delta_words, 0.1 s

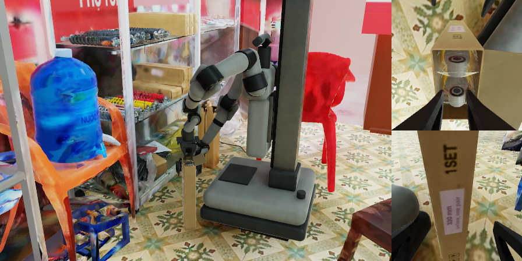R -39 844 1681, -6 21 -98, -100 0 7, 84. L -35 711 1591, 0 100 0, 99 0 13, 25. Camera 1071, 0 34 94, 100 0 0

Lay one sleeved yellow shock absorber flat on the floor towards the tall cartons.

R up 1 near 2 tipaway 0 L down 5 near 2 tipaway 0 open 1
